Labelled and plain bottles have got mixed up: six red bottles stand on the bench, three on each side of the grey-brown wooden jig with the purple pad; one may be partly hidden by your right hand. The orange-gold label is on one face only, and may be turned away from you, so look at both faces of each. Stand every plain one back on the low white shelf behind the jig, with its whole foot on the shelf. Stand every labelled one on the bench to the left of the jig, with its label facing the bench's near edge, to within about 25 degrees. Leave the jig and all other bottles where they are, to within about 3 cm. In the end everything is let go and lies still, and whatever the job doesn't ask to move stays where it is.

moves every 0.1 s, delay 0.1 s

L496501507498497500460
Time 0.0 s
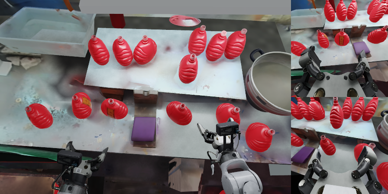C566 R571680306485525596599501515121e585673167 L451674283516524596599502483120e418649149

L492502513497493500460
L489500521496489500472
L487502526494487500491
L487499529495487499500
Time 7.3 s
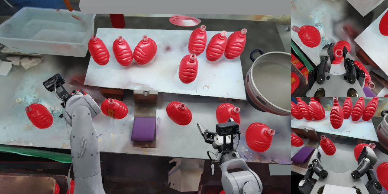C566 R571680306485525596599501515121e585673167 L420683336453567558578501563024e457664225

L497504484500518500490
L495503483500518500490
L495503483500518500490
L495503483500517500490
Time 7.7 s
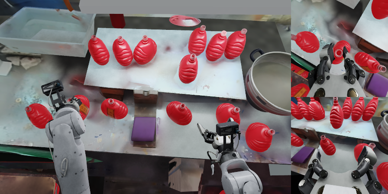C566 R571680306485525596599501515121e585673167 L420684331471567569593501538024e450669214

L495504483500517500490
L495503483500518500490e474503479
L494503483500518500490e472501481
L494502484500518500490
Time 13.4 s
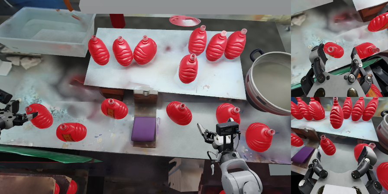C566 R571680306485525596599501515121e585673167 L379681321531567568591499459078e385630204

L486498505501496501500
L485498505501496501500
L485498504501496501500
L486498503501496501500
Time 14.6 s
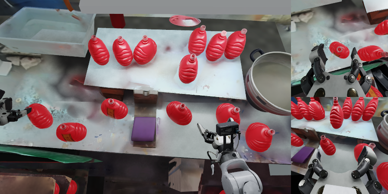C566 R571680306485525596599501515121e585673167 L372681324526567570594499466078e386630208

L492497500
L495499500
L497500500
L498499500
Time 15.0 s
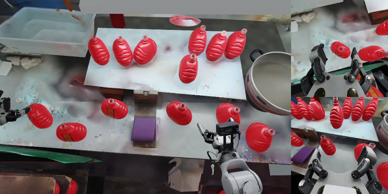C566 R571680306485525596599501515121e585673167 L370681324524567571594500467078e386629208

hold
hold
hold
hold
L503505503500497500477
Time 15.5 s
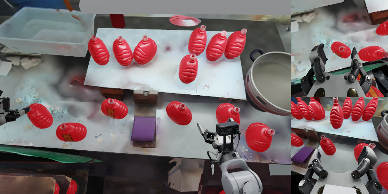C566 R571680306485525596599501515121e585673167 L370681324524566571595501467078e386629208

L507509507500495500477
L511515506500497499485
L508517504
L505517502499498500500
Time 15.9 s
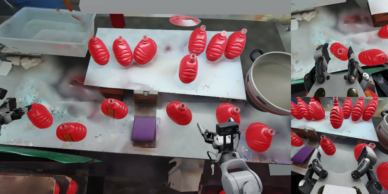C566 R571680306485525596599501515121e585673167 L372685326520566572596500472056e387631208

L502509502
L503506501
L501508501
L501509500
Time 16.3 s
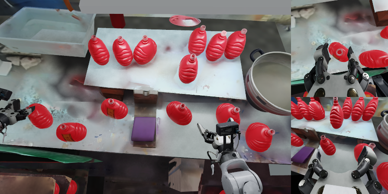C566 R571680306485525596599501515121e585673167 L373689327519567572597500474055e388633208

L501508500
L501507500
L501508500
L501506501
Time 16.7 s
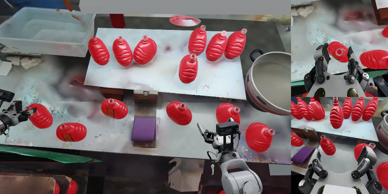C566 R571680306485525596599501515121e585673167 L373692327519567572597500474055e389635209

L501503501
hold
hold
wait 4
L500500500500500500460
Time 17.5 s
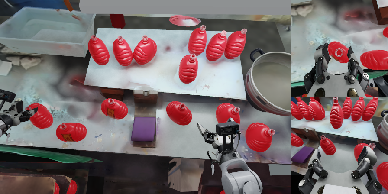C566 R571680306485525596599501515121e585673167 L373693327519567572597500474055e389635210

L500500500500500500460
L500500500500500500460
L500500500500500500475
L500500500500500500476
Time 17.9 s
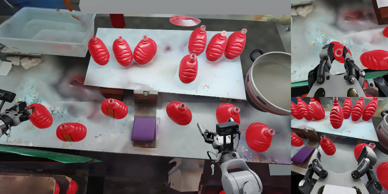C566 R571680306485525596599501515121e585673167 L373693327519567572597500474024e389635209

L500500500500500500476
L500487500
L500475500
L499476503
L499486504
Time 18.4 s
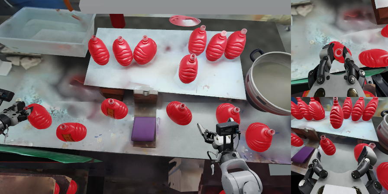C566 R571680306485525596599501515121e585673167 L373690326519568571597500474024e388634209

L500495502
L500495502
L500495502
L500494502
L500494502
L500496502
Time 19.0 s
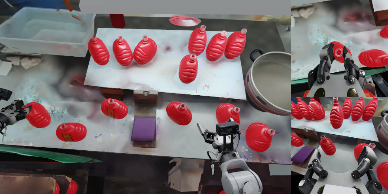C566 R571680306485525596599501515121e585673167 L373688326519567571597500474024e387633208

hold
hold
L500499501501495500490
L499499501501490500490
L501501498500487500490
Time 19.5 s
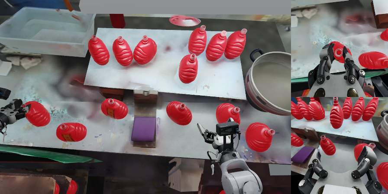C566 R571680306485525596599501515121e585673167 L372687327515566574598500480024e387633207

L500502498499484500490
L501501498499483500490
L502501499500483499490
L503502499500484499490
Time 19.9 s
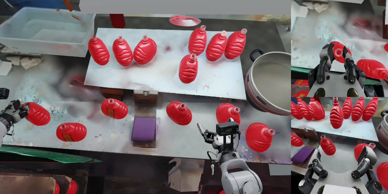C566 R571680306485525596599501515121e585673167 L371687327495566575600501506024e387635203

L502502499499483500490
L501501499499483500490
L503500501500483500490
L503502501500484500490
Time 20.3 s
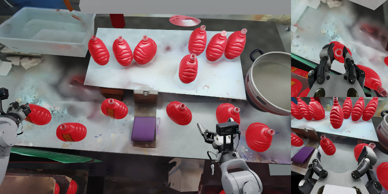C566 R571680306485525596599501515121e585673167 L370687326475567570594500533024e390639203

L504505501500485500490
L503508501500491500490
L504509502
L500509501
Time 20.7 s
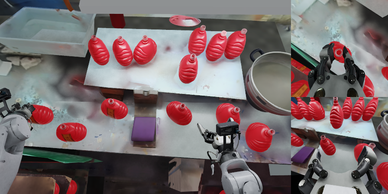C566 R571680306485525596599501515121e585673167 L371689326464567565587499549024e393643206

L500508500500499501490
L500508500
L500509499499499501490
L500508499
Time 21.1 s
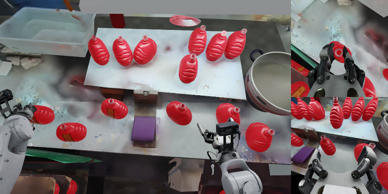C566 R571680306485525596599501515121e585673167 L370692326463567565587499550024e394644207

L501504500
hold
hold
hold
R507500504497499499460 L499501500500500501540
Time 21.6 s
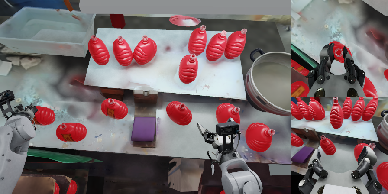C566 R571680306485525596599501515121e585673167 L371693326463567564586500551024e395645207

R515501508494498499460 L500500500500500500540
R525498514492497498471 L500501499500500500540
R528499516490496497490 L501503498499500500529
R531497518490497496500 L504494494499500500515
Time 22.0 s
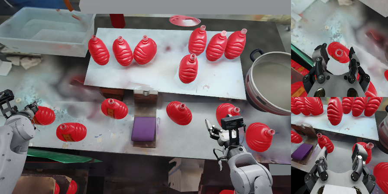C566 R577682308481536591598502520081e590673173 L370692326462566565586500551068e394644207

R532497519490497496500 L506485490499500500506
R531496519491496496500 L508476487
R532497519491496495500 L510474484
R530497517491497495500 L512474482
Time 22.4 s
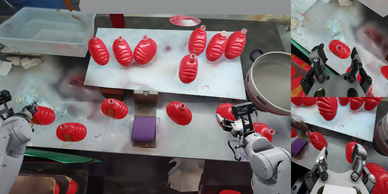C566 R589682314477551583597502526080e599671186 L373685322462567564586501551078e392642203

R526496515492498496500 L511478483
R520497512494498497500 L509483486
R511498507497498499500 L505491492e500502492
R509499506498499499500 L505494492e502505492
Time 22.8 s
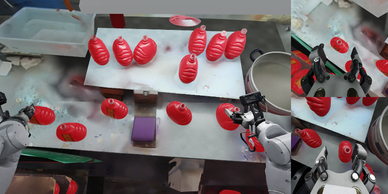C566 R598682319476560576596501529080e606668196 L376677316462567564586501551078e388637198

R509500505497499498500 L506494491
R509499505497499498500 L505494491
R507499505497499499500 L504495493
R506500504 L504496494
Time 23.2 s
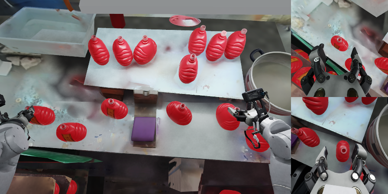C566 R601682320476564573595500531080e608666200 L378674313462566564586501551078e388638195

R506499504498499499500 L503496494e503505495
R506500503 L503496494e504507494
R506499504498499499500 L504497494
R504500502 L503497496
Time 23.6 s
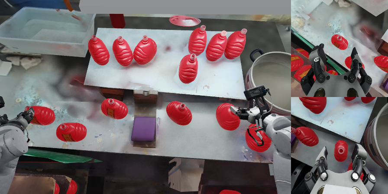C566 R603682321476566571595501532080e609664202 L379672311462567564586501551078e389639194

R502499502 L501500498
Le502504499
hold
hold
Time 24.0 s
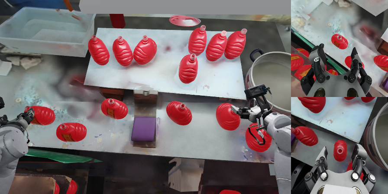C566 R604682322476567570595501532080e610664203 L380672310462567564586501551078e389639193

hold
hold
R501510500500500500475
R501518499500500500475
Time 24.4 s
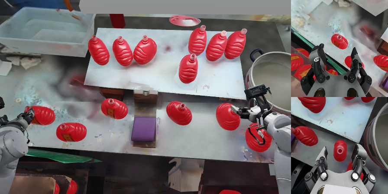C566 R604682322476567571595500532076e610664203 L380672310462567564586501551078e389640193

R499520498499500500485
R498517498
R499513499
R499513499
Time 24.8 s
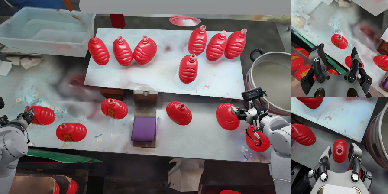C566 R604688322476567570595500532056e609665202 L380672310462567564586501551078e389640193

R499510499
R499509499
R499509499
R499510499
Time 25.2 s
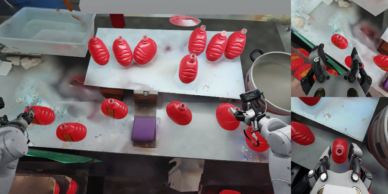C566 R605692322476567570595500532056e609665201 L380672310462567564586501551078e389640193

R499508499
R499505499
R499502500
hold
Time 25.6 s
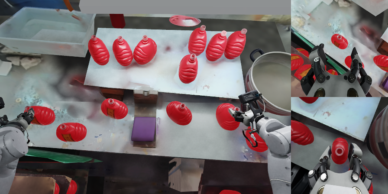C566 R604694322476567570595500532056e608665201 L380672310462567564586501551078e389640193

hold
hold
hold
R500500500500500500460
R500500500500500500460
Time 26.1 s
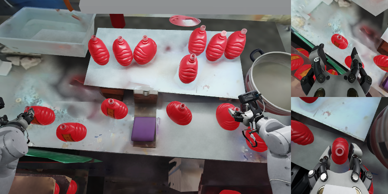C566 R604694322476567570595500532050e608665201 L380672310462567564586501551078e389640193

R500500500500500500460
R500500500500500500475
R500500500500500500476
R500500500500500500476
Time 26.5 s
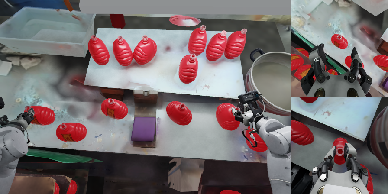C566 R604694322476567570595500532025e608665201 L380672310462567564586501551078e389640193

R500480500
R500460500
R501463504
R503478505504500500490
R501495501
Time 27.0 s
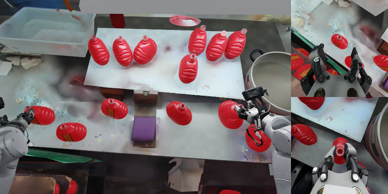C566 R604686321476568570595501533024e610664203 L380672310462567564586501551078e389640193

R502496501
R502495502
R502495502
R501495502
R500496501
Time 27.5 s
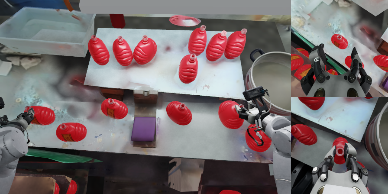C566 R604685321475567570595501532024e610664202 L380672310462567564586501551078e389640193

R500497501
hold
hold
hold
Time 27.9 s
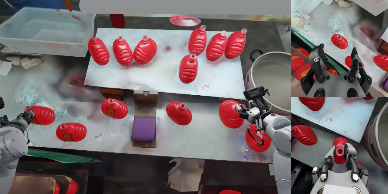C566 R604684322475567570595501533024e610664203 L380672310462567564586501551078e389640193

hold
R500485501
R499471501
R499452505501502499490
R498444507
R493446513501504500490e514479524
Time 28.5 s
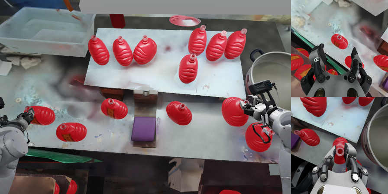C566 R604672322477568570595501531024e612661207 L380672310462567564586501551078e389640193

R491453517501506500490e515476524
R490471518500506498490
R489482521501508498490
R484496525500510500490
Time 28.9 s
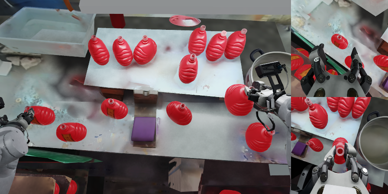C566 R601656329484567572598500521024e615654217 L380672310462567564586501551078e389640193

R479502529500510501490e491490524
R478505530500511500490e490489525
R482505530499511498490
R480504531499511500490
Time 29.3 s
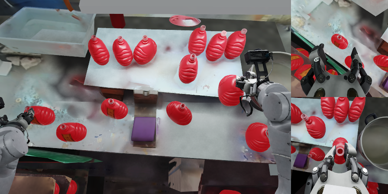C566 R596656341497567574600500504024e610651227 L380672310462567564586501551078e389640193

R477504531500511501490
R477505531500511500490
R478505529500511500490
R484502518500506500490
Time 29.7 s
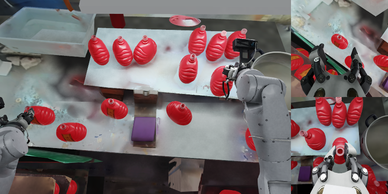C566 R589658353510567573599500486024e600648238 L380672310462567564586501551078e389640193

R486503515500505500490e487490513
R490506517500507500490e486489514
R488506516499505499490
R491503511500504499490
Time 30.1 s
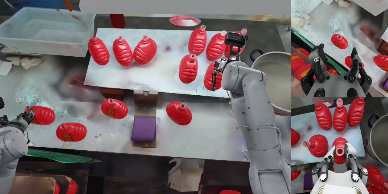C566 R585660360517567572597501477024e593644244 L380672310462567564586501551078e389640193

R493505507
R495508504500501500490
R497510502
R497509502499501499490
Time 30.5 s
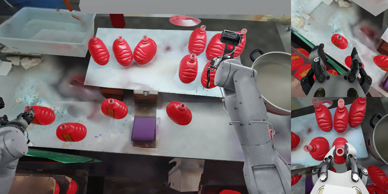C566 R583662363519567572596501474024e590643246 L380672310462567564586501551078e389640193

R497509502
R497508502500501500490
R498506502
R498505501
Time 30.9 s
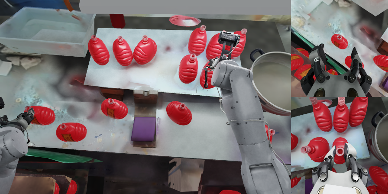C566 R583665364520567572596501472024e588643247 L380672310462567564586501551078e389640193

R498504500
R498502500
hold
hold
hold
